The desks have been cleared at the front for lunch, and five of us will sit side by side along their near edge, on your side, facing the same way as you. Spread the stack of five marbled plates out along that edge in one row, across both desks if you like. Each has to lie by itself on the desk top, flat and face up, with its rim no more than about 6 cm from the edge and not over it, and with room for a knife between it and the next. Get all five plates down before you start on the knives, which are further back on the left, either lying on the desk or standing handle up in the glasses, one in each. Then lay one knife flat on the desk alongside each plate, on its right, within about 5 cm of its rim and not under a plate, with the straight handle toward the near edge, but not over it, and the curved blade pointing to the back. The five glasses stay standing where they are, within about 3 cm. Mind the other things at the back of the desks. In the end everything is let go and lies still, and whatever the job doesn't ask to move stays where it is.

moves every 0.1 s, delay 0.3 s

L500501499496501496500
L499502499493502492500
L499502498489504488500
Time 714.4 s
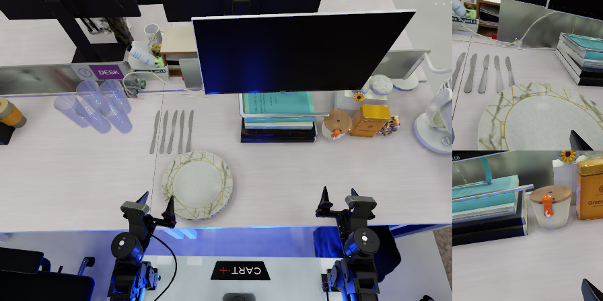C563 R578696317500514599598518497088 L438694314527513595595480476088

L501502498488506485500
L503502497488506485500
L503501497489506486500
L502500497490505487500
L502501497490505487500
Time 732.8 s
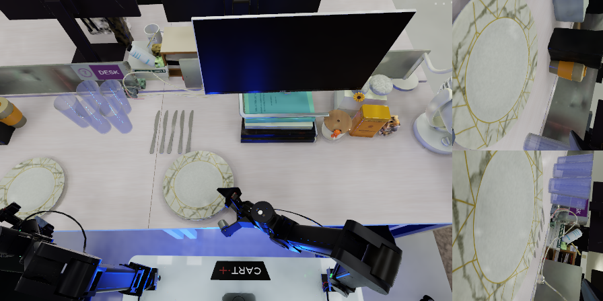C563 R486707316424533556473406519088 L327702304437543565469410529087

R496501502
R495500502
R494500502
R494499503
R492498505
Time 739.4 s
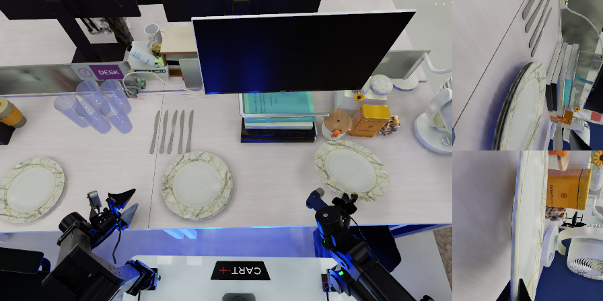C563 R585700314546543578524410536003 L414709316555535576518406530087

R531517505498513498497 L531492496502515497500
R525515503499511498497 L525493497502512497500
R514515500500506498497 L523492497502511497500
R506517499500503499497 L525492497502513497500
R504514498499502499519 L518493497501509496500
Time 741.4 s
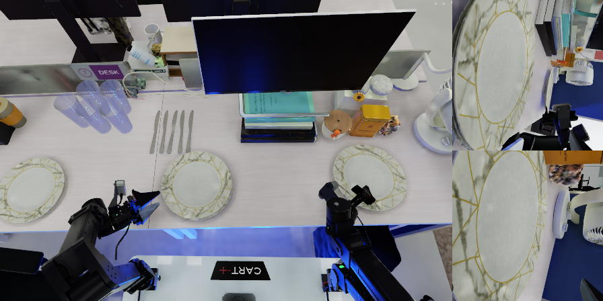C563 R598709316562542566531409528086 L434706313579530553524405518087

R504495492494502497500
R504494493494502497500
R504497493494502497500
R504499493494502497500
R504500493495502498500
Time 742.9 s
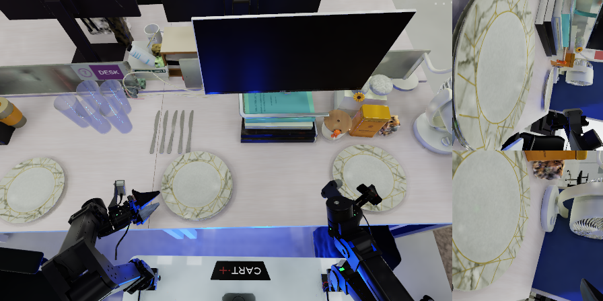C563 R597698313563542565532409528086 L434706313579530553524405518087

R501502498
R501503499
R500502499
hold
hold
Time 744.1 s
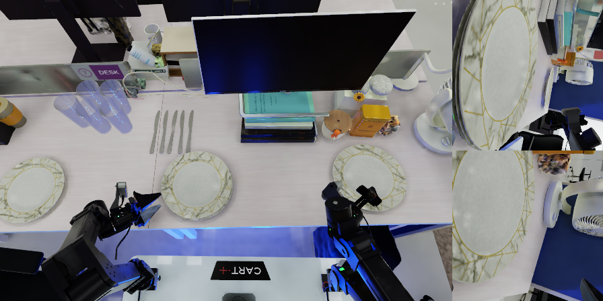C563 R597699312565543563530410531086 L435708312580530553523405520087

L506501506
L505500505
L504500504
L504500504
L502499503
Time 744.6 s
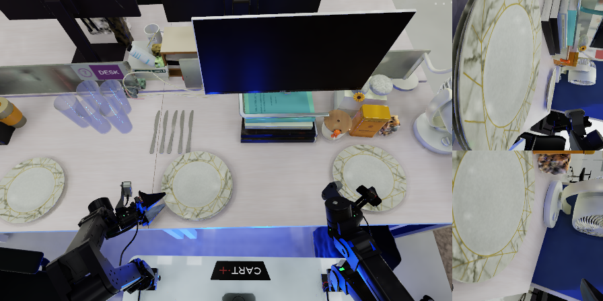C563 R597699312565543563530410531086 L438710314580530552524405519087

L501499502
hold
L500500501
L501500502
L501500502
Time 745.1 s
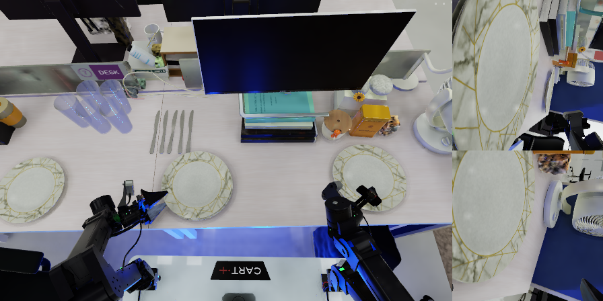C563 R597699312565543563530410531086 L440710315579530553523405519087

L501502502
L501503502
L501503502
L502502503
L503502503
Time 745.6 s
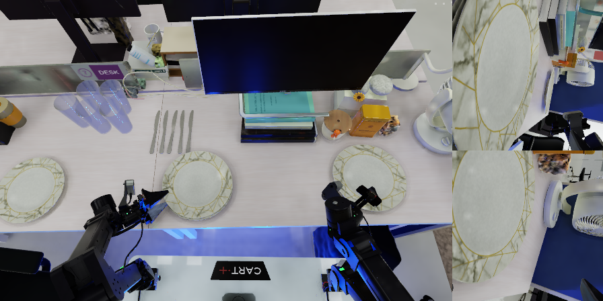C563 R597699312565543563530410531086 L440710315580530553523405519087

L502501504
L502500504
L503499504
L504499504
L504499505
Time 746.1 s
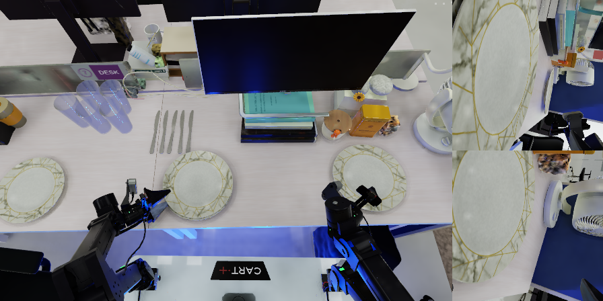C563 R597699312565543563530410531086 L442710316580530553523405519087

L506498507
L508496509
L505497507502499501460
L500498505502499501460
L498499503501499501460
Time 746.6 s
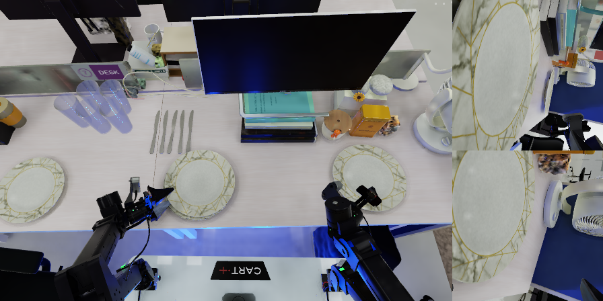C563 R597699312565543563530410531086 L445710318580530552523405520087

L499499502501499501460
L499499502501500501460
L499499503502500501475
L499499502502500501494
L500497501
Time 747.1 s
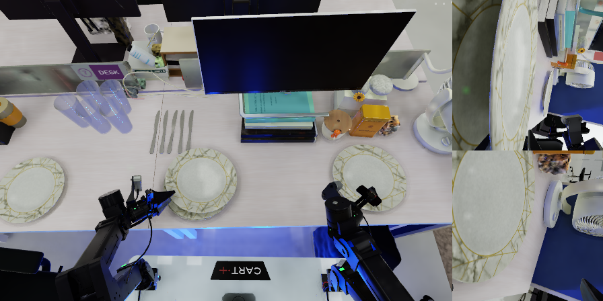C563 R597699312565543563530410531086 L446709318579530553523405520016

L501497500
L501498500
L499489499
L497479497
L497474496
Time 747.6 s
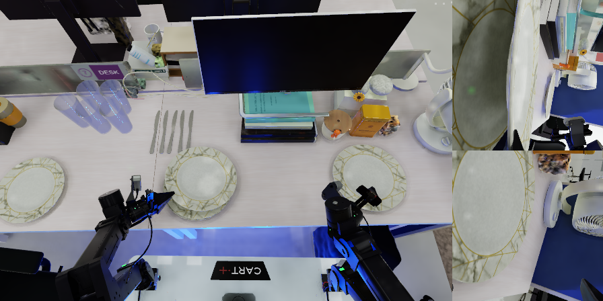C563 R597699312565543563530410531086 L445709319579531553524405519004

L498474494
L501483495499502497497
L502491496499502497497
L502496497
L502496498
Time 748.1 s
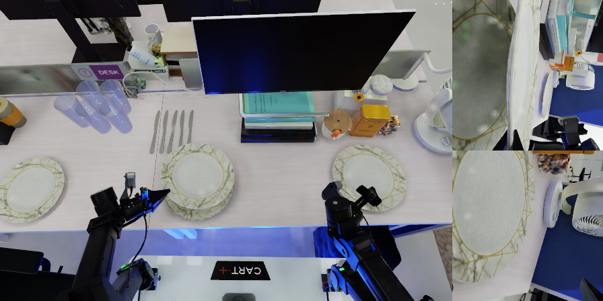C563 R597699312565543563530410531086 L443701319578532554526405519004

L502496499
L502496499
L502496499
L501497499
hold
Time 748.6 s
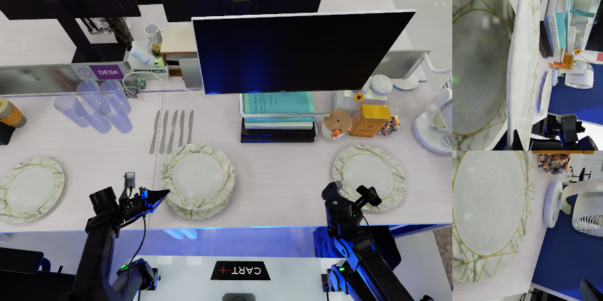C563 R597699312565543563530410531086 L444700318578532553525405519004

hold
hold
hold
R488502509499494501500 L490501498500496500497
R475504518499487502500 L481501495500492501497
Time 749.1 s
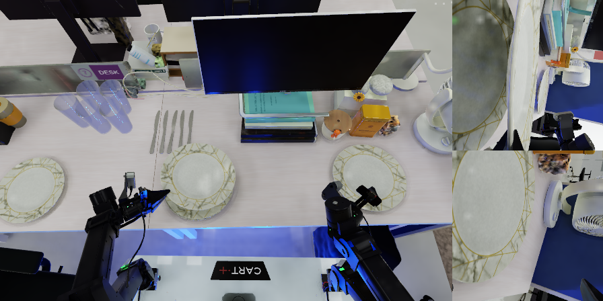C563 R597699312565543563530410531086 L444700318579531553524405519004

R476503518500487503500 L483502495500494501497
R474502519500486503500 L483502494499494501497
R469504520499484503500 L479502493499493501497
R471503518499486503500 L482501494499493501497
R470502517500485503500 L483501493499493500497
R466501519501483503500 L479501493499492501497
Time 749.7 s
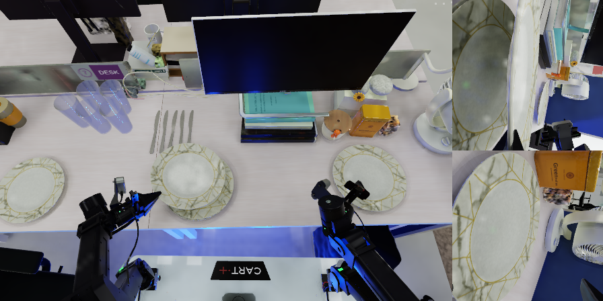C563 R588701318553546572526411538086 L435700316573532561523405522004

R469500516501485503500 L483501494499494500497
R468501514500485502500 L483502493499494500497
R464501514500483502500 L479503492498492500497
R468499512501485502500 L483502493498493500497
R466498511502485503500 L484503493498493500497
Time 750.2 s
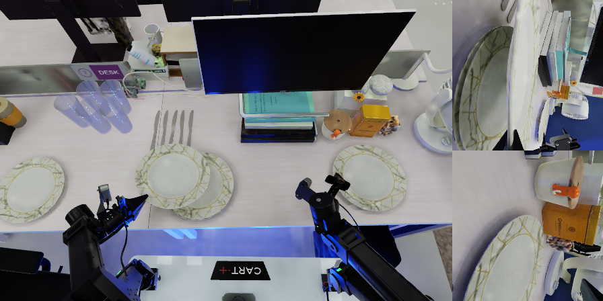C563 R575703324534549580520413545086 L425700314564533570521406525004

R462498510501483502500 L480504493497492500497
R466498509501485502500 L483504494497493501497
R465497507502485502500 L483504494497493501497
R461498506502483502500 L480505493496492500497
R466497506502485502500 L483505494496493500497
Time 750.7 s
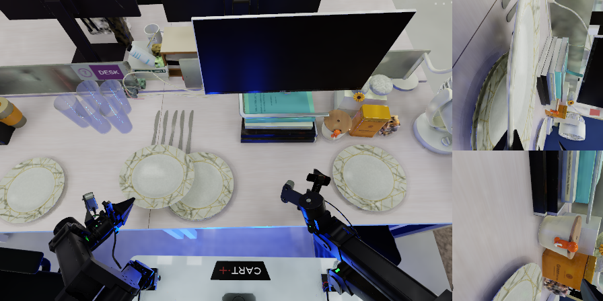C563 R560705328514550585511414549086 L415700312553533578518406528004

R465496504503484502500 L484505494496493500497
R461496502503482502500 L481505493496492499497
R466497501503485502500 L484505494496493499497
R465497499503485502500 L484506495496493499497
R461497498503483502500 L480506495495491499497
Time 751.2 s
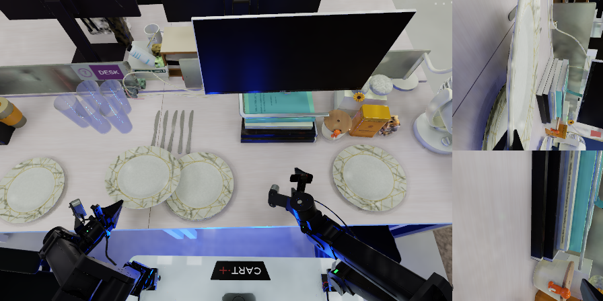C563 R545706330494549587500413549086 L405700310542535584516406531004

R467496497503485502500 L483505496496492500497
R466495496503484502500 L482505496496492499497
R461495494504482502500 L480505495496491499497
R466495494503484502500 L483505496496492499497
R466494492504484503500 L482505497496492499497
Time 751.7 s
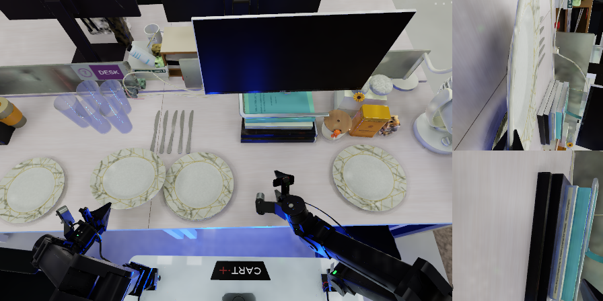C563 R530707328474547584491412546086 L396701308530537588512407535004

R463494489505483503500 L479505497496491499497
R468494490504485502500 L481505497496492499497
R468494488505485502500 L483510497496492499497
R465494484505482502500 L483515497496492499497
R470494486505484503500 L486515497496493499497
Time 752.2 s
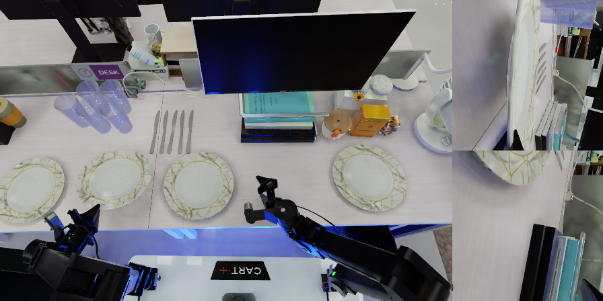C563 R516707324455544578482410540086 L387701307518538591507408538004

R470494485505485503500 L492518497496496499497
R467494481506483503500 L497521498497498499497
R472494483505485502500 L499519498497498499497
R473493483505485503500 L499515498
R470493481505484503500 L499513498
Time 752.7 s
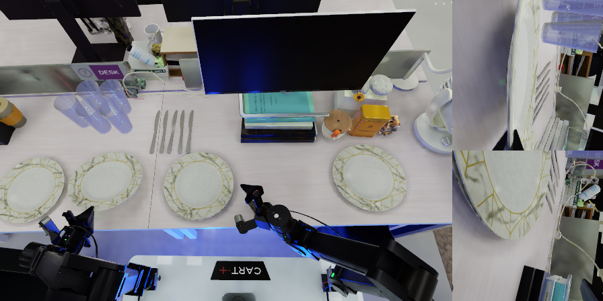C563 R503707317438539568475408530086 L381706306511540591503408540004

R478493485504487503500 L500512499498499500519
R489493494503493503500 L500509500498499500519
R495494498502497502500 L501509500497499499535
R496496499 L501511499496499499524
R497496499 L501512498496499499534
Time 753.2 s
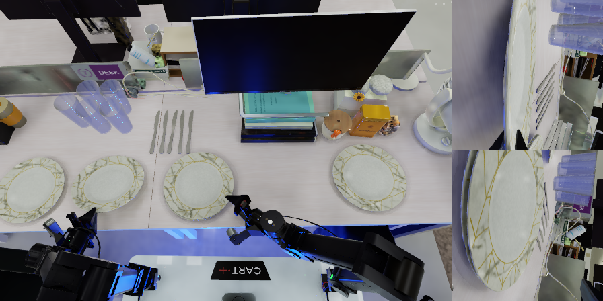C563 R493707310425535557472406521086 L380710307510539592503408539015

R497496498 L501512499496499499524
R497496499 L502512499495499499533
R498497499 L501512499495499499522
R499498500 L500511495495499499511
L500510491495498499500
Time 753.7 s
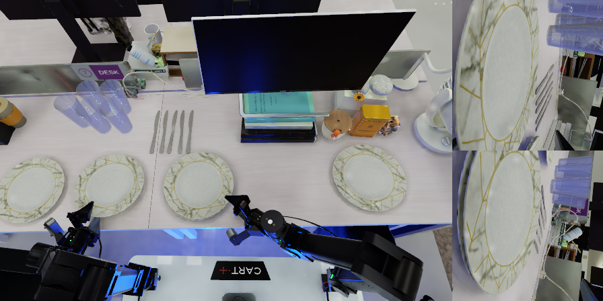C563 R492706310424534556473406520086 L380711307510538592504407538071

L500509483495499499500
L499509477495499499500
L501500479495500499500
L504492485495501499500
L506496490495501498500
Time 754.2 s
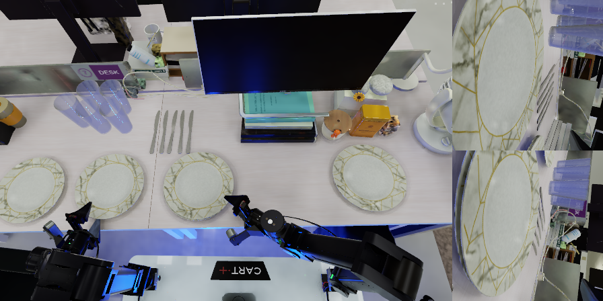C563 R492706310424533555473406519086 L379711304509538592503407538087

L506498494494501498500
L506497496494501498500
L504497496494500498500
L505500496494500497500
L505501496494500497500
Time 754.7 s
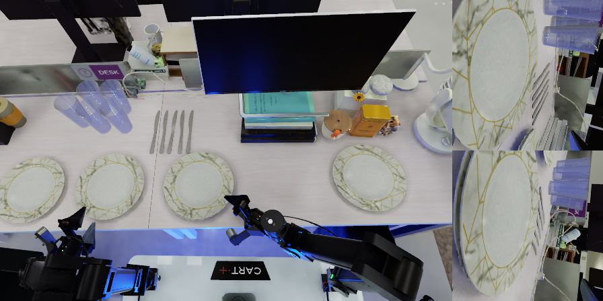C563 R492706310424533555473406519086 L378705300509537592504407537087

L505502496494500497500
L504502496494500498500
L504502496494500498500
L504503496494500497500
L504507496494500497500
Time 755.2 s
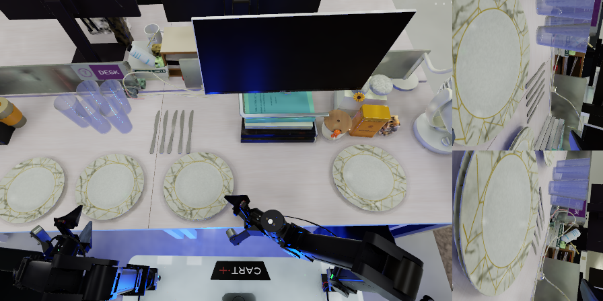C563 R492706310424533555473406519086 L379701300509537592504407537087

L504509496494500497500
L504509496494500498500
L504510496494500498500
L503510496494500498500
L503509496494500498500
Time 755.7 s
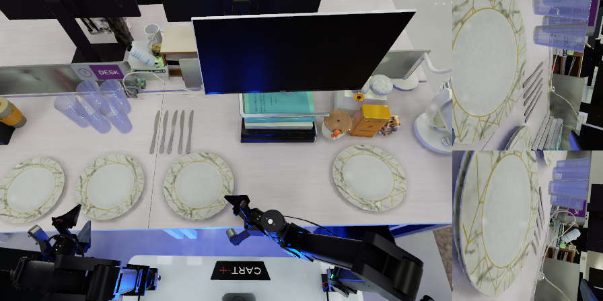C563 R492706310424533555473406519086 L379699300509537592504407537087

L503507498496500498500
L502504499
hold
hold
hold
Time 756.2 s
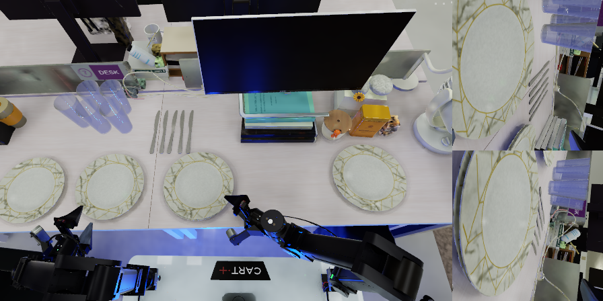C563 R492706310424533555473406519086 L379701299510541591502409541087

hold
R499506505
R498511510
R496512509
R493508507
R492504505
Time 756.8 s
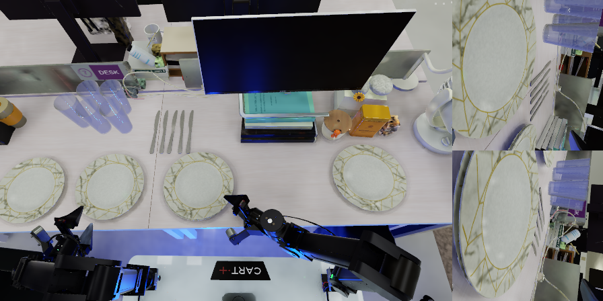C563 R492707311423533555473406519086 L380701299510542590502409542087

R493503505
R493502505
R494502504
R496502503
R497503502
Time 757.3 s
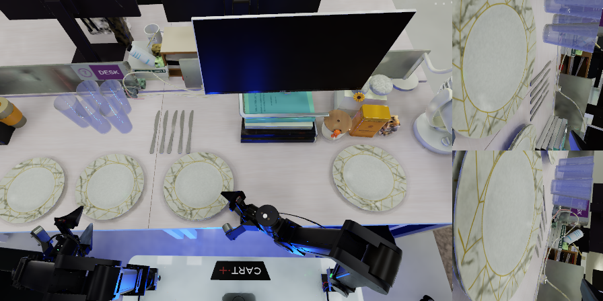C563 R489710314423533555474405519086 L380701299510542590502409542087

R497503502
R498503502
R499505501
R499507501
R498506501
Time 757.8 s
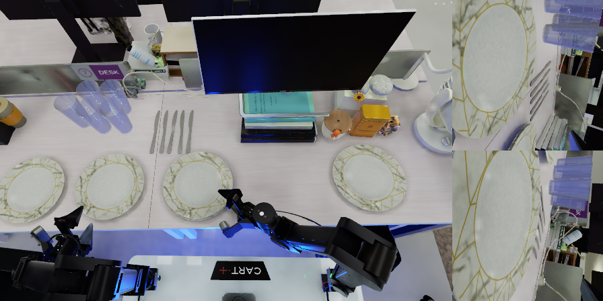C563 R486709316423532556474405519086 L380701299510542590502409542087

R497503502
R497502502
R497502502
R497502502
R496501503
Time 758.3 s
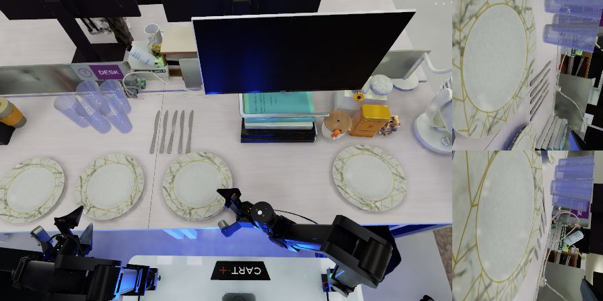C563 R485710317423532556474405519086 L380701299510542590502409542087

R495500503
R495499504
R492498506
R490497507
R493498505500500500460
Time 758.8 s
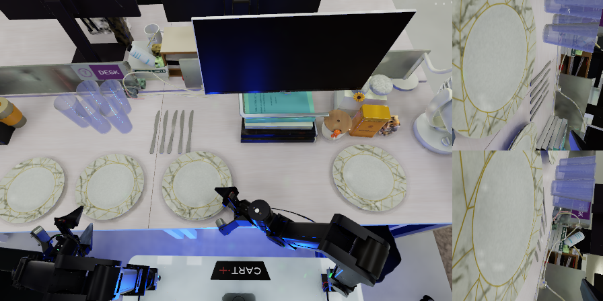C563 R484710318424533555473406519086 L380701299510542590502409542087

R498500502500500500460
R500500501500500500460
R499500500500500500460
R499499500500500500460
R499499500501500500474
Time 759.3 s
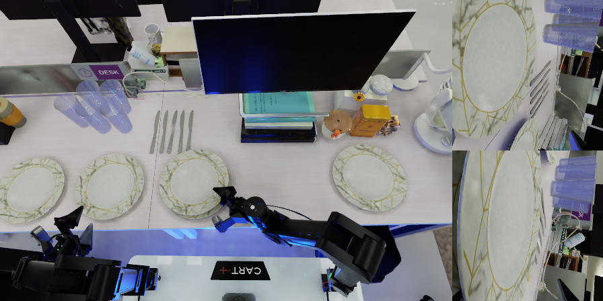C563 R481710320424534555473406520047 L380701299510542590502409542087

R499499500501500500494
R499497500
R499497500
R499497501
R501487500
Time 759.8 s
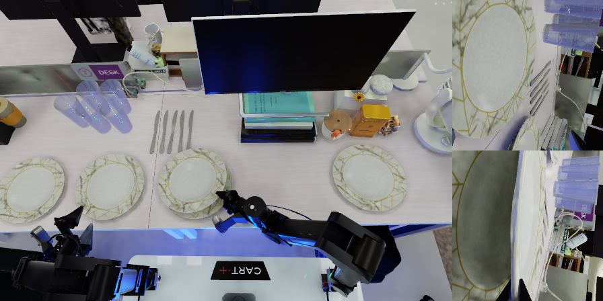C563 R481711320424535555471406520003 L380701299510542590502409542087

R503478499
R504472498
R504473498
R502484499
R501494500
hold
R500497500
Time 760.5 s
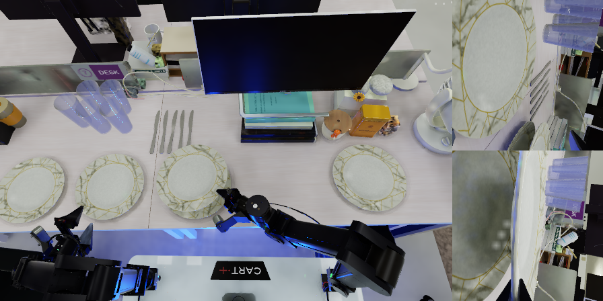C563 R482702319424533555473406519003 L380701299510542590502409542087

R500496500
R500496500
R500497501
R500498501
hold
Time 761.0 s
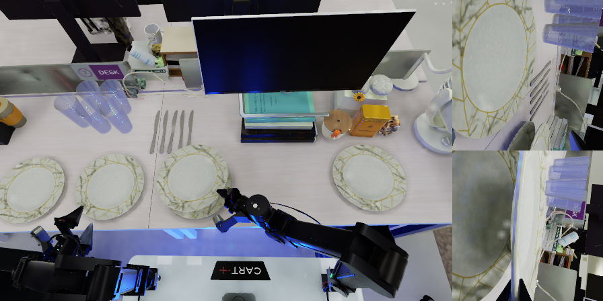C563 R483701318424534555472406519003 L380701299510542590502409542087

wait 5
R514500496499505500497
R529500492498510499497
R534503491498513499497
R536506492497514498497
R538506491497514498497
R538506491497514498497
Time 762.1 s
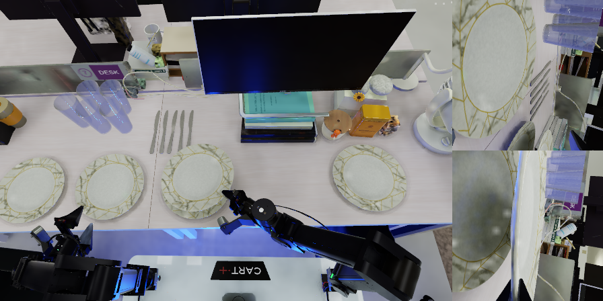C563 R489699317428534560474406521003 L380701299510542590502409542087

R538506492497515498497
R539507492496516498497
R539507493496516498497
R541508493497516497497
R542509493497516497497
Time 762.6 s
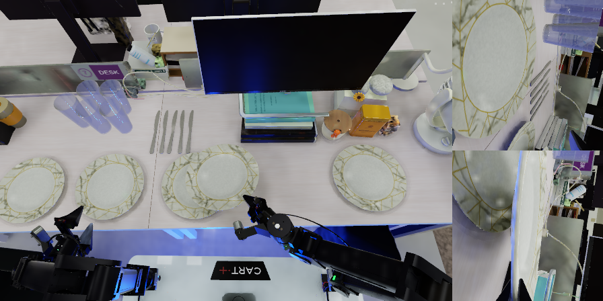C563 R506699313442536573477407528003 L380701299510542590502409542087

R541509494496516497497
R542509495496517497497
R543509494496517497497
R542509495496517496497
R541516496497517496497
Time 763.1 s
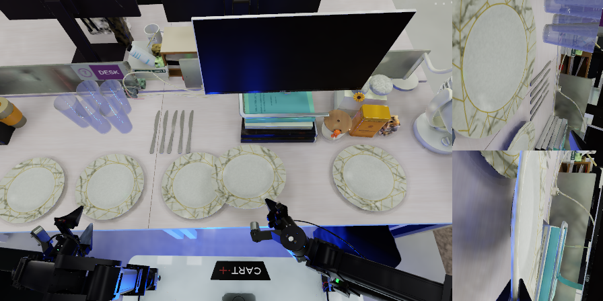C563 R523699309460539583484408535003 L380701299510542590502409542087

R541522496497517496497
R532519497498513496497
R520521499499508497497
R511525500500505498497
R507519501500504498519
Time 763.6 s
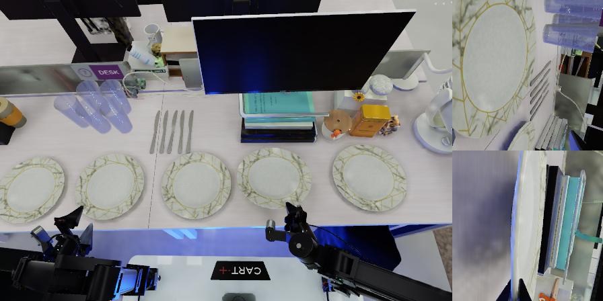C563 R539703307479543588491410542003 L380701299510542590502409542087

R505508502501503498519
R505505503501503498536
R506509501499502496524
R507511500499502495534
R507512500499501495524
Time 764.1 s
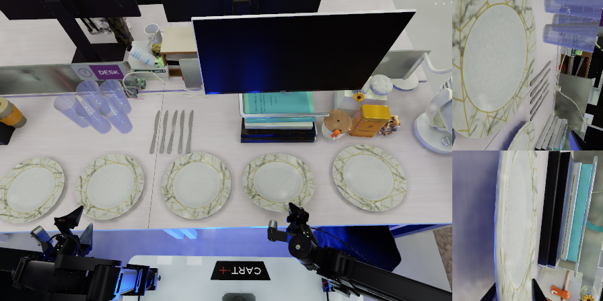C563 R541708308482542589494409542026 L380701299510542590502409542087

R507512500499501495533
R506512499498501495522
R505511495498501495511
R506511492498501495500
R509511485498501495500
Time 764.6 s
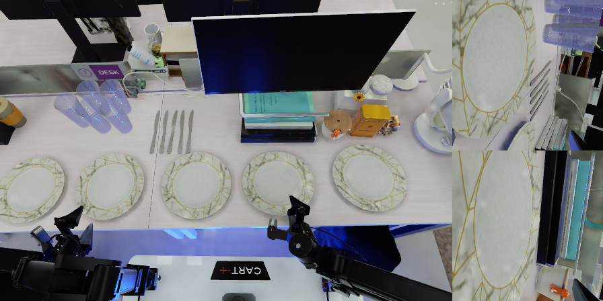C563 R541709309483541590496409541081 L380701299510542590502409542087

R512511479497501495500
R513503480497502494500
R513493485498503494500
R512480493499503494500
R511474497499503493500
